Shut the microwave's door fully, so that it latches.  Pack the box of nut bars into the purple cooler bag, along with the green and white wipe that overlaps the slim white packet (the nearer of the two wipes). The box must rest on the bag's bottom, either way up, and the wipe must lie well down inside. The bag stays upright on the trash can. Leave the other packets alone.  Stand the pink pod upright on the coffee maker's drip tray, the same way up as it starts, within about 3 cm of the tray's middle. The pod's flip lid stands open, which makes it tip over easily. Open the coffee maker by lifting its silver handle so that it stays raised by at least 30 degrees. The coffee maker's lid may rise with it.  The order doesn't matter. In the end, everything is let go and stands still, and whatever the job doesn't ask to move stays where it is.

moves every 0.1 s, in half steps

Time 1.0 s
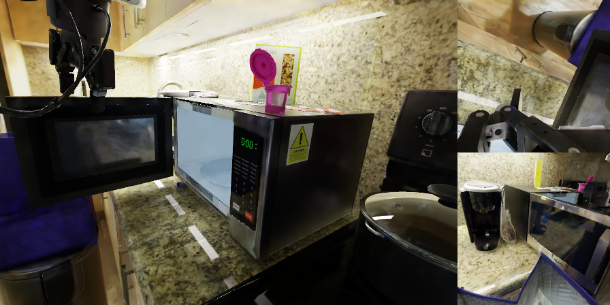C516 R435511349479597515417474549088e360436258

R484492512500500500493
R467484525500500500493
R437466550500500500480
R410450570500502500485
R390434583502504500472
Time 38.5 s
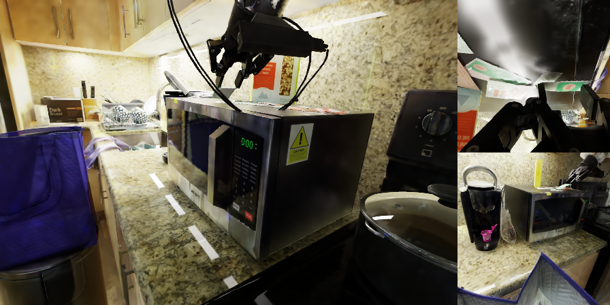C516 R498495379475572565407502463041e404449285

R366428489488524502490
R330452502484524502490
R308468507478524499490
R294478507476524497490
R288482505474524497490
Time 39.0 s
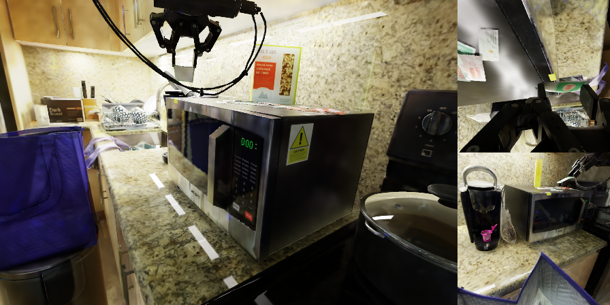C516 R470487385483578560404500473041e381439279

R290492501474524497490
R296502501474522497490
R308514501476520497490
R318524502476518497490
R328534504476516499490
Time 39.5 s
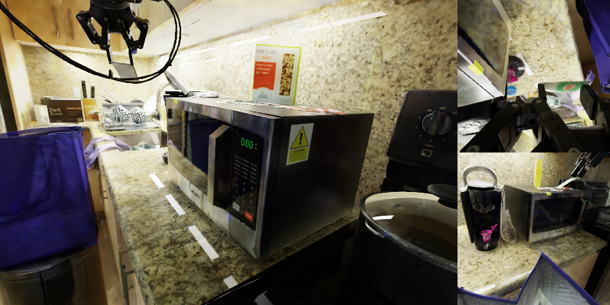C516 R432488391487586549402497479041e359436271

R336540508476516499490
R342548510478514501490
R346552514478512501490
R348556516478510501490
R352556518478510501490
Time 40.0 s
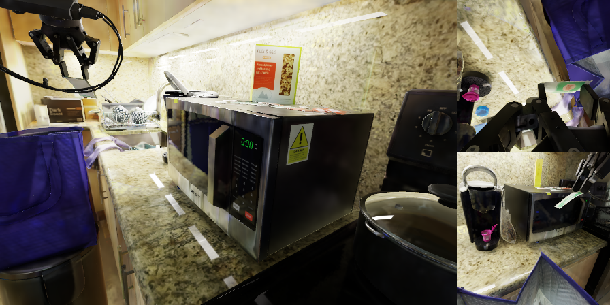C516 R400499396486592538402492481041e350437268

R351556520478510501490
R353556520478510501490
R353556524478510503490
R353556528478508503490
R355558534478508503490
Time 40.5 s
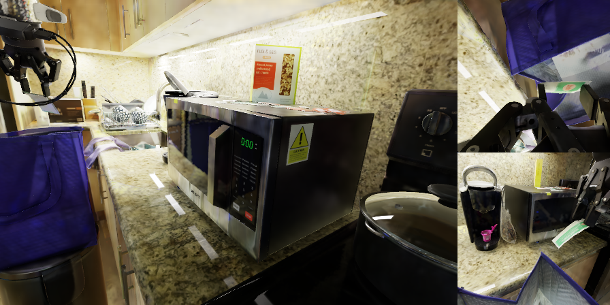C516 R370511401484595525402488483041e348437270

R355558538478508503490
R361550543478508505490
R367544545480508508490
R395530541484508508490
R419520538486508506490
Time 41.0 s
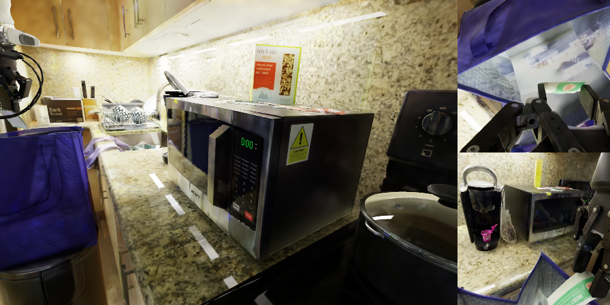C516 R344522406483597514402485484041e352437278

R455506529490508506490
R479496522494508504490
R496488516496508502490
R502486510498508500490
R500484508498508500490
